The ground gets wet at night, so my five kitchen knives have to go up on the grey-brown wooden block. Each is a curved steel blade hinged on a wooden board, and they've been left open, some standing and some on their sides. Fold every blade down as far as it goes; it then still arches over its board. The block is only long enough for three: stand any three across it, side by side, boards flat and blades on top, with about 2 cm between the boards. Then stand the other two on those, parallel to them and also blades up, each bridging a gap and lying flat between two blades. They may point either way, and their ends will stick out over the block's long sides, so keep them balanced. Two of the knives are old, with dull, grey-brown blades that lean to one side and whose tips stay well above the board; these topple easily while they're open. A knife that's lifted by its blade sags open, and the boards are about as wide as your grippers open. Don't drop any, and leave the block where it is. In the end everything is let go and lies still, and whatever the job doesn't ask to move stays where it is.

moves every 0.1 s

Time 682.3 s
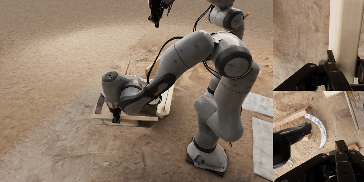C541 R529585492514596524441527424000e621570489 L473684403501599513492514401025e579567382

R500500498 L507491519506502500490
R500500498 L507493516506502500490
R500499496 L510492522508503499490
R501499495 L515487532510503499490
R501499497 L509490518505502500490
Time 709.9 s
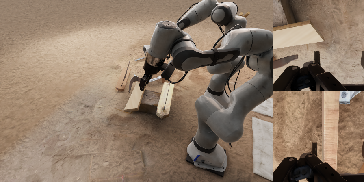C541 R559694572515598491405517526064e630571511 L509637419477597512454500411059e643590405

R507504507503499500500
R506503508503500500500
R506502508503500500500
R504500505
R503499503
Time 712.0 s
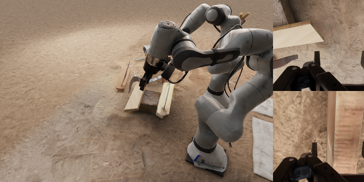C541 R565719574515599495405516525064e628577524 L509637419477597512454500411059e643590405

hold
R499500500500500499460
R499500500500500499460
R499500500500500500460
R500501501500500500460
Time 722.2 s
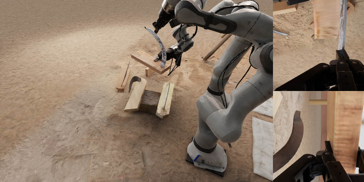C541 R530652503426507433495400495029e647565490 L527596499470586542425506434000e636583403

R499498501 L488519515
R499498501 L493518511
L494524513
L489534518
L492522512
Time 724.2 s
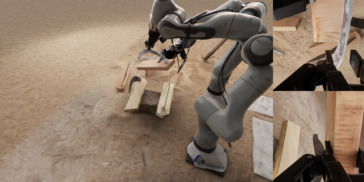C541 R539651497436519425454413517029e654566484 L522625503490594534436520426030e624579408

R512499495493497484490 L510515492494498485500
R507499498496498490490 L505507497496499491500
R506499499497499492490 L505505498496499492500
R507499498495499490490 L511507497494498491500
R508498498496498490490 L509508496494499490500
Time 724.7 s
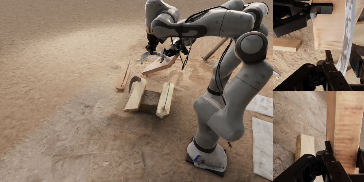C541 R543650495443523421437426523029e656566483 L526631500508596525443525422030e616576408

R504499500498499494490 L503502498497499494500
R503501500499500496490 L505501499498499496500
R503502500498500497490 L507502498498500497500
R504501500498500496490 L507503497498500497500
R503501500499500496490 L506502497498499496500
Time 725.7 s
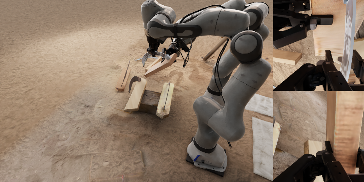C541 R545648494447525419430434526029e656566483 L530633498518596521447528419028e611574407

R501502502 L501499500500500500470
R500502501 L501499500500500500473
L501499500500500500483
L501499501500500500492
L502499502
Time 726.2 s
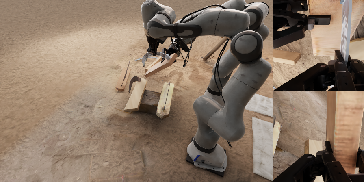C541 R545648495447525419430434526029e656566483 L530633497518596521447527419004e611574407

L502499501
L502499501
L502499501
L502499501
L502499501
L502499501
L502499501
L502499501
L502499501
L502499501
L502499501
L502499501
L502499501
L502499501
R500501500500500500533 L502499501
R500501499500500500533 L502499501
R500501499500500500533 L501499501
R500503500500501499525 L498498500
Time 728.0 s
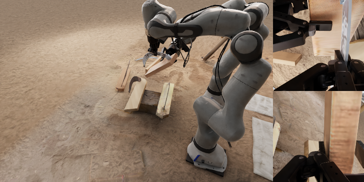C541 R545648495447525419430434526050e656566483 L531634498518596521447527419004e611574407

R500503501500501499516 L497498500
R500501500500500500507
hold
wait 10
R508497512
R516493524
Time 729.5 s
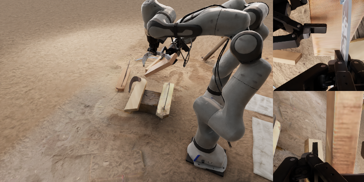C541 R546648498446525419430434526062e656566483 L530633498518596521447527419004e611574407

R516493521
R514494518
R515495521
R514494521
R511496520506503495500 L500500498499508501496
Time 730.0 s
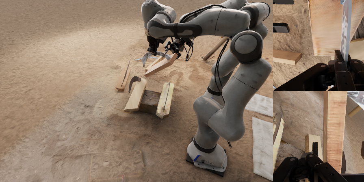C541 R554645509446526420429434526062e657566484 L530633498518596520445527421004e610574407

R507500521512506490500 L501501497497516502496
R509496531513508489500 L500501495496517502496
R508499533510507490500 L499501494498516502496
R503505525507505492500 L500502495499511502496
R500504525506504493500 L502503495498509502496
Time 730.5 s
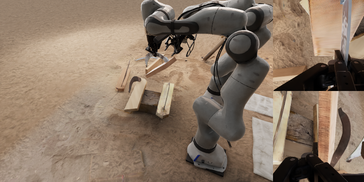C541 R557645524444549433422442523062e660567479 L531634495518598512425521437004e606572406

R501504531507505492500 L502504495498512502496
R501504535508505491500 L500504493498512502496
R499505533507505491500 L500503494499511502496
R498506534506505492500 L501504494499512503496
R499506536506505492500 L501505494499512503496
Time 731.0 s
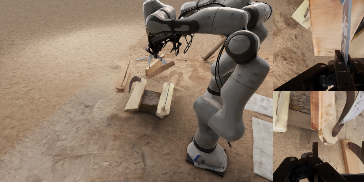C541 R556647542446564446417451525062e655566483 L531636492516599505412516455004e606572405

R499504521504503495500 L499503495499507502496
R498503519504503495500 L499503496499507502496
R499506527505504493500 L500504496499511502496
R498507537506504492500 L500506495499512503496
R498504522503502495500 L499504496500507502496
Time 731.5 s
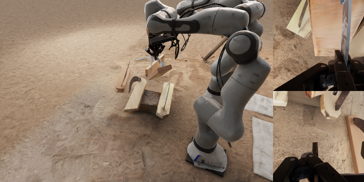C541 R555650556451574454413458526062e649565489 L531638490513599502405513471004e607572404

R498504521503503495500 L499503497500507502496
R498506527504505493500 L499504497500511502496e497497494
R496508536505505492500 L498506496499512503496
R497506521503502495500 L499504497500507502496
R498504521503502495500 L498503498500507502496
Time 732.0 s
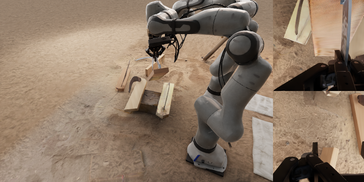C541 R554654569456581462411465529062e644566496 L531639489510600500401510487004e607571402

R498506527504504493500 L499504499500511503496
R495510536505505491500 L498506498499512504496
R496507521503503495500 L499504499500507502496
R497504520503503495500 L499502498500507502496
R498506527504504493500 L498503498500511503496
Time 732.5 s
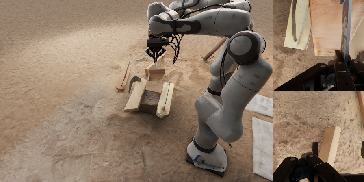C541 R553657583463588470409474533062e639567503 L530641489506600498400506504004e608571402

R495511533505504491500 L499505499500511503496
R495508521503503494500 L499504499500507502496
R498504515502503496500 L498502499500506502496
R499502515502503496500 L498501499500506502496
R498506517503502495500 L500502499500506502496
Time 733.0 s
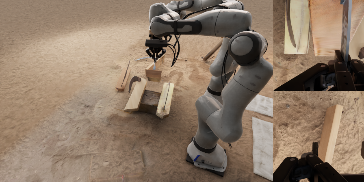C541 R551662594471593476409481537062e633570510 L530642488503600498402503518004e609571401

R497506514502502496500 L499502499500505502496
R498502509502502497500 L499501499500504502496
R499501508502502497500 L499501499500503502496
R499502508501502497500 L499501499500503501496
R498502507 L499502499500503501496
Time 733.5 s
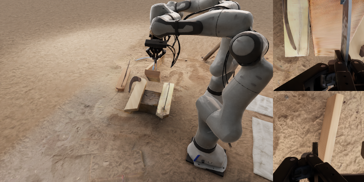C541 R550664598476595479409485539062e630572514 L530642488501600498403502524004e610571400

R499502508501501498500 L499502499500503501496
R500501507502501498500 L499501500500503502496
R500500504
hold
hold
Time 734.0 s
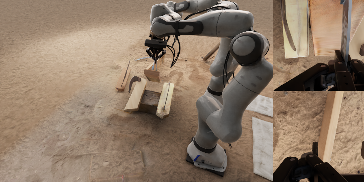C541 R550665600477595480409486540062e629573515 L530643488500600499404501526004e610571400

hold
hold
hold
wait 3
R498507513502503495500 L500515498502500499496
R496515525504505490500 L499529496503501498496
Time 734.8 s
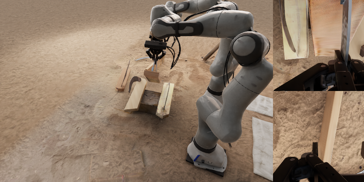C541 R551665602479596482410488542062e629573516 L530644488500600499404500527004e610571400

R493518529503505489500 L499534496503501498496
R494518525503505489500 L499530497503501499496
R498516522503506488500 L500529498504501498496
R497515516503505490500 L499529497504501498496
R497520513503506488500 L497526491507501498496
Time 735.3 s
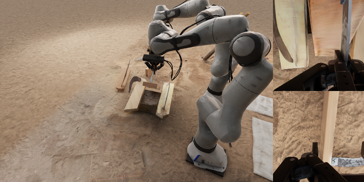C541 R548677615500600491414505552062e617582526 L529663485504600506404502529004e610570398

R500523512503508485500 L496522487511501497496
R497515507502504490500 L496521480514500496496
R497505503 L495517479516500496496
R505495501 L495511480517501496496
R503497499 L496511480516501496496
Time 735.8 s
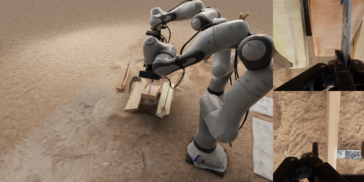C541 R548681617511599493418513556062e612586529 L526672475511594531405501530004e612569392

R499503499 L496513481516500496496
R498502500 L496513483516500496496e489495487
L496514484515500496496e484495488
L496513487513500496496
L497510491510500497496
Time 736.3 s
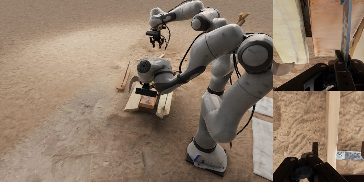C541 R548681617511599493418513556062e612587529 L523678466517582554405500530004e607567387

L499508494508500498496
L499507495507501498496
L500507496506500498496
L500506496505500498496
L501504498504500498496
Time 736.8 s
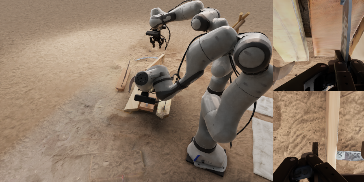C541 R548681617511599493418513556062e612587529 L522681463519576562405499530004e602567386

L501505498
L501506498
L501506499
L501507499
L501506500
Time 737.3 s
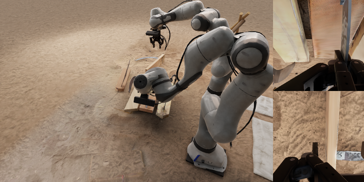C541 R548681617511599493418513556062e612587529 L522683462520575564405499531004e600566386

L502504501
L502504501
L502504501
L502504501
L502504501
L502504501
L502504501
R503515498 L501503501500500500514
R505530497 L500501501500500500514
R505529498 L500501501500500500513
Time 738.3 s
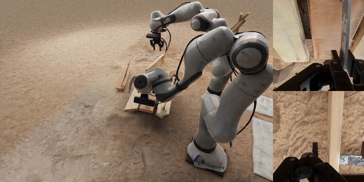C541 R549689616511599492418514556062e611588530 L522683462520574564405499531016e600566386

R499526501
R495526502 L501501499
R495528503 L501502499
R497514503 L499491493
R499496501 L497482488
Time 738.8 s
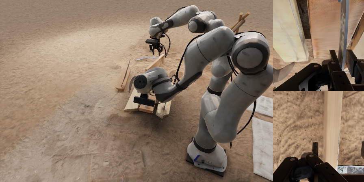C541 R548700617511599493418513556062e609591532 L521681461520574564405499531018e601566386

R501494499 L498482489
L500487493
R501502499 L500490495
L499486494
L500488495
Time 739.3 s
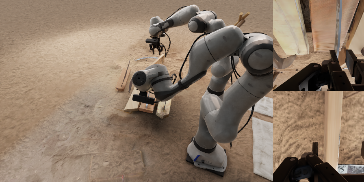C541 R548699617511599493418513556062e609591532 L520674457520574564405499531018e607567385

L500492496
L500493496
L500492497
L501492497
L501493497
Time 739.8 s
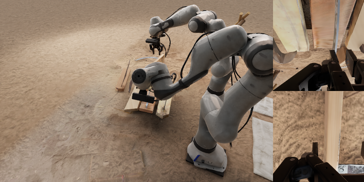C541 R548699617511599493418513556062e609591532 L520670456520574564405499531018e609568385

L501496497
L501498498
hold
hold
R501512499
R503524499
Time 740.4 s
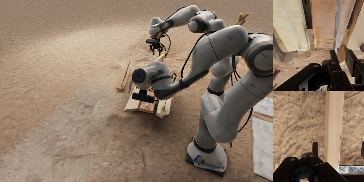C541 R549702616511599493418513556062e609591532 L520670456520574564405499531018e610568385

R503532499
R503530499
R503526498
R503527499
R502525500
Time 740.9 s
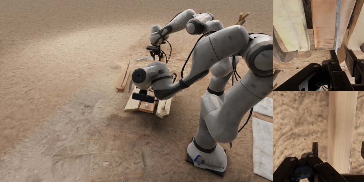C541 R551717615511599493418513556062e607595535 L520669455520575564405499531018e610568385

R501521500
R500513500
R500508500
R500504500
hold
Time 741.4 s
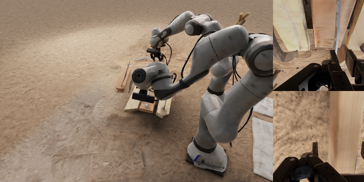C541 R551722615511599493418513556062e605597536 L520669455520575564405499531018e610568385

R499501500500500501460
R499500500500500501460
R500500500500499500460
R500500500500499500460
R500500500500500500460
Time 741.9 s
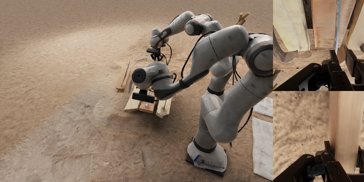C541 R551722615510599493418512556029e605597536 L520669455520575564405499531018e610568385

R500500500500500500469
R501500500500500500473
R501500500500500500473
R501500500500500500473
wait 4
R500493500
R500486500
R499474501
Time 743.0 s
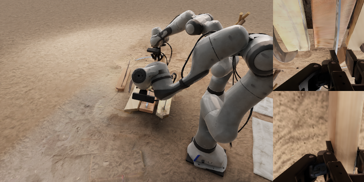C541 R552720615510599493418513556026e606596535 L520669455520575564405499531018e610568385

R497466501
R498477501
R497492501
R497502502
R496499502
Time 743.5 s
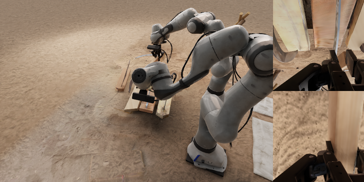C541 R552714615511599492418513556026e608593534 L520669455520575564405499531018e610568385

R496495502
R496495502
R498497501
hold
hold
hold
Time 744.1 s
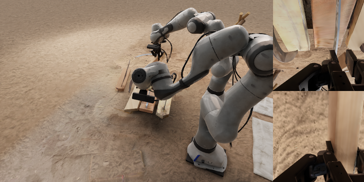C541 R551712615510599493418512556026e608593533 L520669455520575564405499531018e610568385

hold
hold
R499495500500492501490 L499494504499502501500
R498490500500484502490 L499488509499504502500
R498486500501481502490 L498484512498506502500
R500487499502481503490 L499486511498505502500
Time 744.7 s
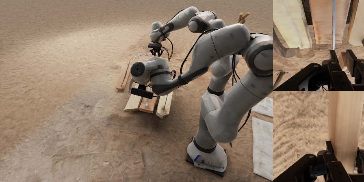C541 R550708615509600496407510535026e610590532 L520664459522576561407497537018e610568385

R499489499502482504490 L498486511499505501500
R498488499501482505490 L499485512499504501500
R497486499501482505490 L498484513499504500500
R496485498501482506490 L499482513499503501500
R496486496500482506490 L499483513499503500500
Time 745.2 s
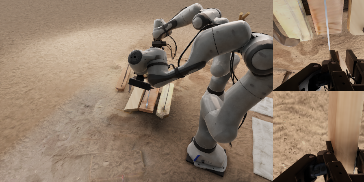C541 R548701615501600500400501501026e615585529 L519656465524578558410496543018e610568385

R496486496500482507490 L500483513499503500500
R496486495499482507490 L500482514500503500500
R495485492498483508490 L500482513500503500500
R495485490498483508490 L501482512500503500500
R496484490498483508490 L500482513500503501500
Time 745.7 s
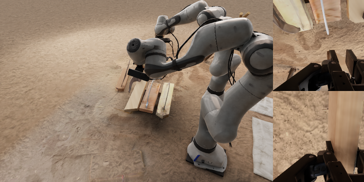C541 R545693612488599496406488468026e620581527 L520646471527578556412495548018e609568385

R497485486497483508490 L501482513
R497485483495483508490 L502482513499502500500
R498485481495483508490 L503482512499503500495
R499484480495483508490 L502481512500503500495
R499484476494484508490 L502482512500503500493
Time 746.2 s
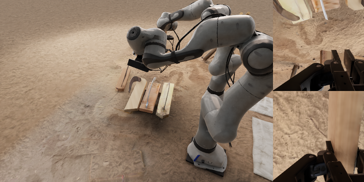C541 R544685603478596482424472442026e625578524 L521636476528579554415495552013e608567385

R500485473493484508490 L503482512
R501485472493484508490 L504482512499502500494
R502485471493484507490 L505482511500503500500
R503485468492484507490 L505482511500503500494
R503486466491485506490 L504482511
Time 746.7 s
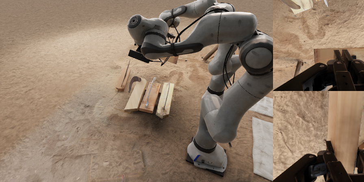C541 R545678589475590464447456427026e628575521 L524627481530579553417495555006e607567386

R502492480494492504490 L503489508e494498496
R503492480495492503490 L503490507500502500500e493498496
R503490472493487505490 L503487508
R504491474493490503490 L502488507500502500500
R503491478494492503490 L505489506500502500490
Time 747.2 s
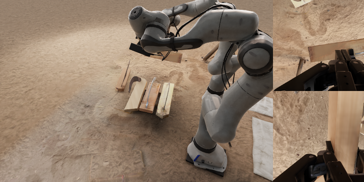C541 R546673575478583448467444424026e629574520 L526620485531580552418494558002e606567385

R505491472492489503490 L506488508500502500497
R504491473493491502490 L505487508
R504491476494491502490 L505487507500502500500
R506491470491488503490 L505488507
R505493473491491501490 L504489508
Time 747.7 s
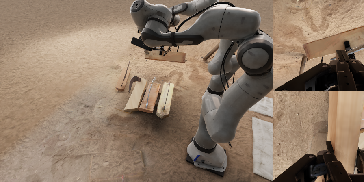C541 R549669561486574435484433427026e629574519 L529613487532580551420494560000e605567385

R503493477493492501490 L505488507500502500500
R505491471491489501490 L506487507
R505492474492490501490 L505488506500502500500
R504493477492491501490 L506488507500502500500
R507492471489488500490 L508486508500503500500
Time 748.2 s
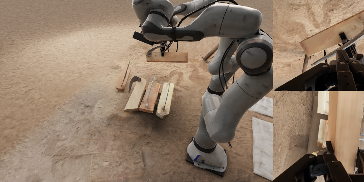C541 R552665546499563422499422437026e628575520 L533606490533580550422494562000e604567385

R505493476491491499490 L506488507
R503495479493491499490 L506488506499502500500
R508492473490487499490 L507486507
R508491466487484497490 L510481509500503500500
R505493471488485497490 L511482507500503501500
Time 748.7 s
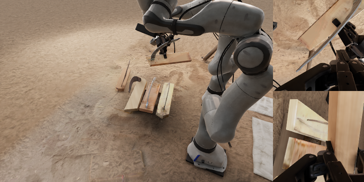C541 R555661531520548414510412453026e623578523 L537598493535581548425494565000e603567385

R507493476488485496490 L511483507500503500500
R507493479488485495490 L511482508500503500500
R505494480488485495490 L510483508500504500500
R505494482488486495490 L510484507500505500500
R504496491493492497490 L506491505
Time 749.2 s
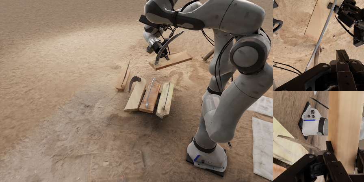C541 R557659520545527415513404476026e615585530 L543590496537581545429493570000e601566386

R502497496494493496490 L504492504500502500500
R504495498493492495490 L505492504500503500500
R502497495492490494490 L507489505500504501500
R499500498497495497490 L503494503
R502496499497496498490 L502496503500502500500
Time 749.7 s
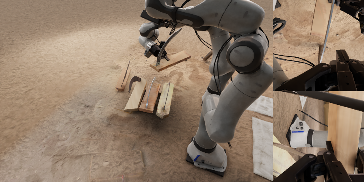C541 R558659518556517419509401486026e609592533 L546586497538582543432493573000e599566386

R503494499496495497490 L503496503
R503497497495494496490 L504494504500503500500
R500500497496494496490 L504494504
R502497498496494497490 L503494504500503500500
R502496499497496498490 L502496503
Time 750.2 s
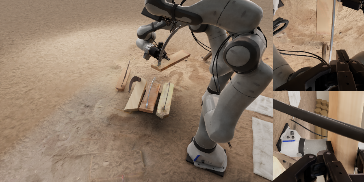C541 R559658517564509424505400493026e606596535 L548584498539582542435493575000e597566387

L501498502
R502498501 L500500502
R501498500
R501498499
hold
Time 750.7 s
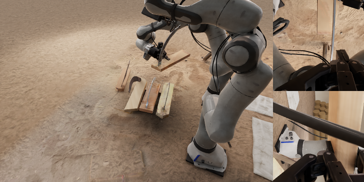C541 R559657517565508424505400494026e605597535 L548583498539582541435493576000e597566387

hold
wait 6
L504513505
L509526511
L510529512501500501500
L511525511
